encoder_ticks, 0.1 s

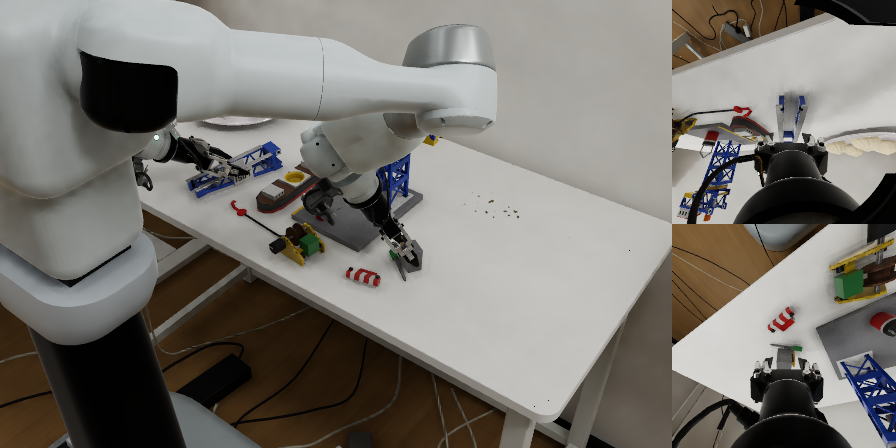R joints 18 48 -94 99 -39 -26 -59, 483 -261 31, 42 -27 -87, 54 84 0, 63. L joints 21 -35 64 -102 108 7 35, 493 173 38, 79 -23 -56, 28 96 0, 69. Camera -436 -816 919, 62 49 -61, 62 -79 0
2248,2589,973,3176,1601,1752,1381,63,2284,1646,2772,889,3275,2127,2447,69

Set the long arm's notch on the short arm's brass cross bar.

2241,2593,974,3163,1601,1755,1389,59,2280,1636,2770,905,3271,2125,2442,65
